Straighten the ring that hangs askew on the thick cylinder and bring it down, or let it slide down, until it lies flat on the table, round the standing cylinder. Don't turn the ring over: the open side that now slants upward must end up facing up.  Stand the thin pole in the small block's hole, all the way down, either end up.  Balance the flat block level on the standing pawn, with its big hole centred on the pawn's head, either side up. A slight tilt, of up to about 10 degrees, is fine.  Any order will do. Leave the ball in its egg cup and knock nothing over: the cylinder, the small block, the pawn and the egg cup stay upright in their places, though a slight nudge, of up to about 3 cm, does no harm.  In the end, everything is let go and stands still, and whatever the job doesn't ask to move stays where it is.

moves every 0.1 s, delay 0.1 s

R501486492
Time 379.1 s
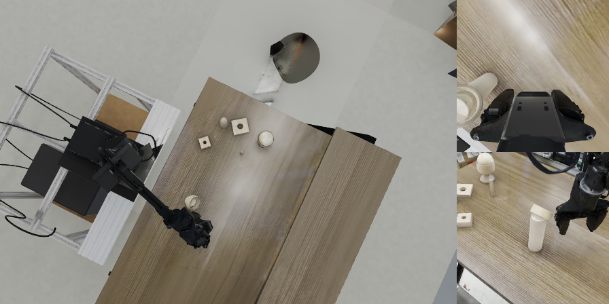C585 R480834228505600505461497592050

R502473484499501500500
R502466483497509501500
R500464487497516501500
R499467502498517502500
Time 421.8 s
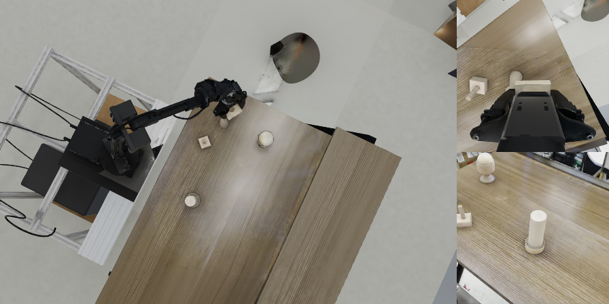C585 R504826309508599487415500448044

R496499502
R499498502
R500498502
R500498502
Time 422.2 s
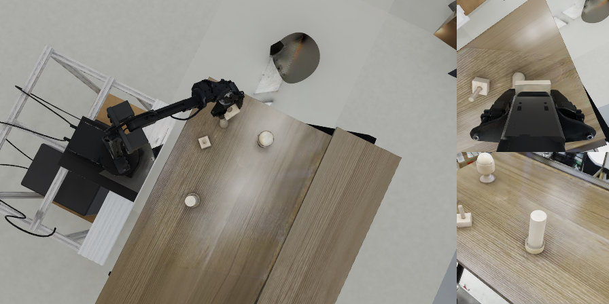C585 R503826309509599488416501446044

R499499502
R499499502
R499499502
R500498502
R499498502
R500499502
R500499502
hold
R499499502
R496501493501501500490
R494502484502502500490
R495501486
R496501486
R494502488
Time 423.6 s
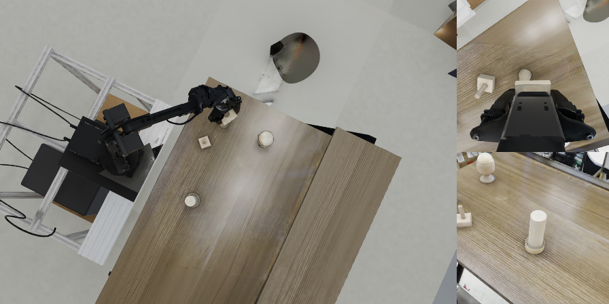C585 R501827305509599488416501445044

R494501490
R497504494500503501490
R499507497500503501490
R499508498
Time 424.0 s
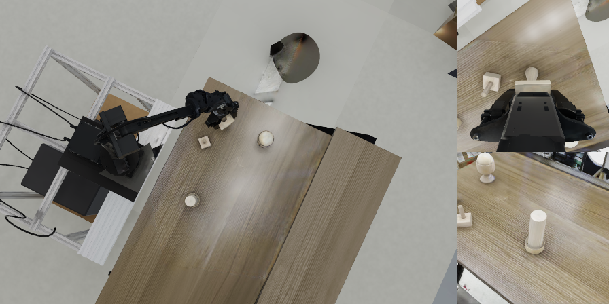C585 R499828303509599488416501446044

R498509498500502501490
R499509498500503502490
R499509497499502501490
R500508496499500500490
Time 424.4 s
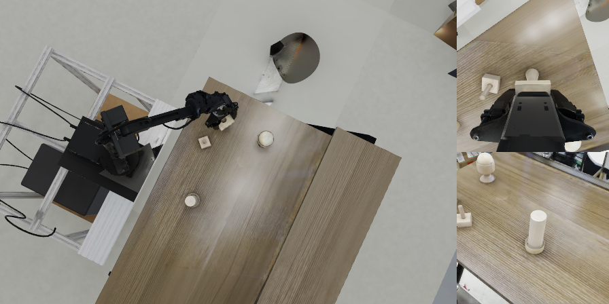C585 R499830302509599488416501446044

R500505497
R500505497
R499504498
R499504498
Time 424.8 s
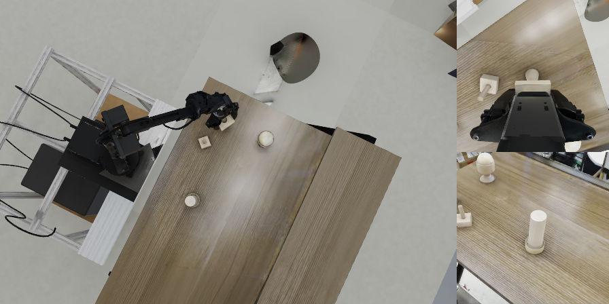C585 R499830303510599489416502446044

R499505497
R499505498
R499504497
R498505497
R498505498
R499504498
R499504498
R499504498
R499504498
R498505497499502501514
R498505497499502501506
R499504498499501501505
R500503498
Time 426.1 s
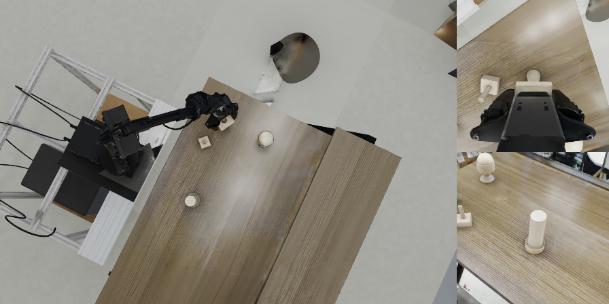C585 R499831302509599488416501445049

R500502499
R500502498
R502494499500502499500
R504487499501502498500
R502485504501500499500
R497486508501497501500
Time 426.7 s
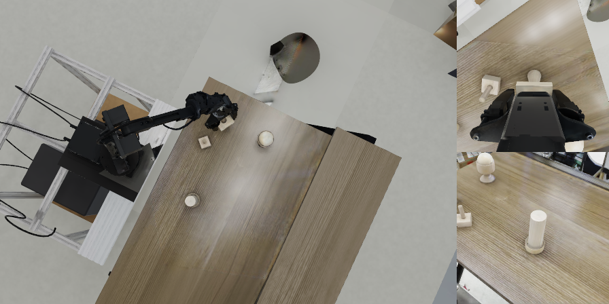C585 R498830302508599488416500446049

R495481509501495500500
R493477508501495500500
R492481507501496500500
R492490505
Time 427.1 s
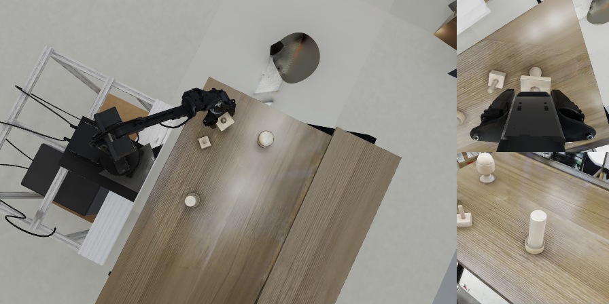C585 R497823303509599487418500443049

R492495505
R491496504500500501500
R491495503
R491496503
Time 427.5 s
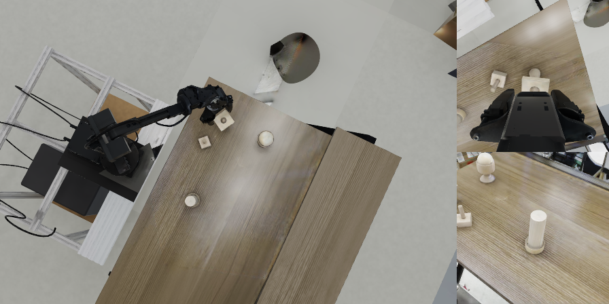C585 R495820305510599488420501440049

R493497502
R495499501
R497500501
R497500501
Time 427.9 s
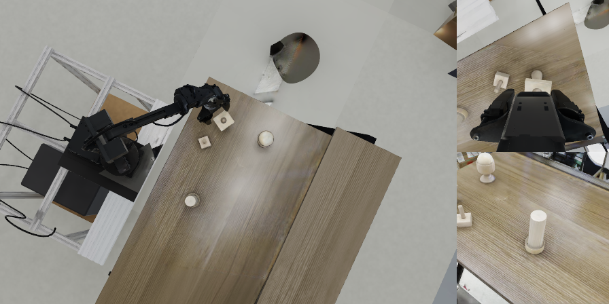C585 R494820306510599488421501439049

R498499501
R498500501
R498500501
R498499501
R498500501
R498500501
R498500501
R498499501
R498499501
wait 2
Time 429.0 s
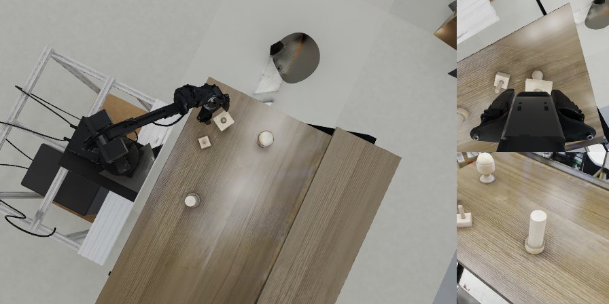C585 R493820305510599488420500439049

hold
hold
hold
hold
hold
